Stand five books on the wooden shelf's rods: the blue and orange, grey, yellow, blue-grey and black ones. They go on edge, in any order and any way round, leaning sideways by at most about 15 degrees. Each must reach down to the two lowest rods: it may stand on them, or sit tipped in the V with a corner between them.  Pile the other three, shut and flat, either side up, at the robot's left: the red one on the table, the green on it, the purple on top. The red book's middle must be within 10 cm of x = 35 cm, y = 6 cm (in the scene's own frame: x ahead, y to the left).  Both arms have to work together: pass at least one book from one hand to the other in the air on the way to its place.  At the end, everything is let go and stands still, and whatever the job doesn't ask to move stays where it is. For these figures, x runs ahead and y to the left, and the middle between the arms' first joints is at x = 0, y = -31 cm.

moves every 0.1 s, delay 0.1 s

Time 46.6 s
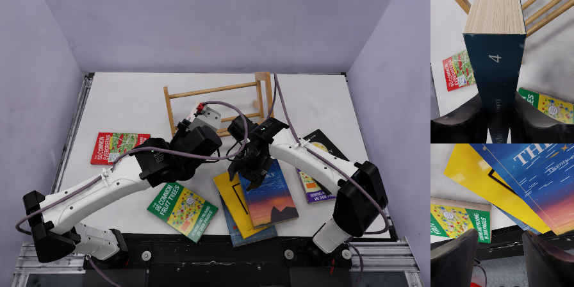C560 R519711338491599506586511450052 L478672357499555583588540474019

R507496493 L524477543500488474490
R506497493 L522479540500489476490
R506498493502499499500 L520483543500488476490
R506498493 L518486544500488477490
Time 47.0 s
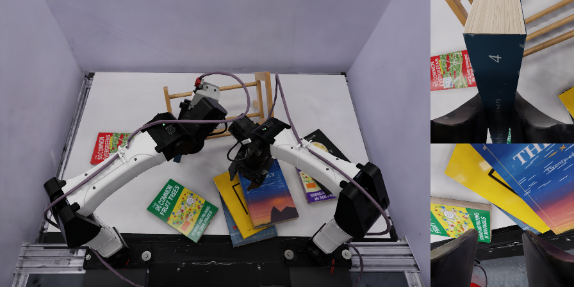C560 R519710338491599507586511450052 L480671369494559581594529485019

R506498493 L517486543501488477490
R505498493 L513490546502487478490
R504498494 L511493545502487478490
R503498496 L510493545502487479490
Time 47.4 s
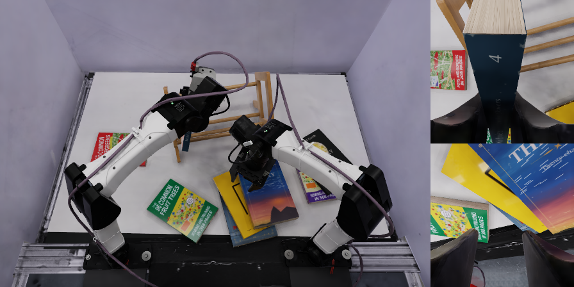C560 R520710336491599508587512451052 L481675380488563576598520499019

R502500498 L511489535503491481490
L509489530504493483490
L508489524505494484490
L508488525506494485490
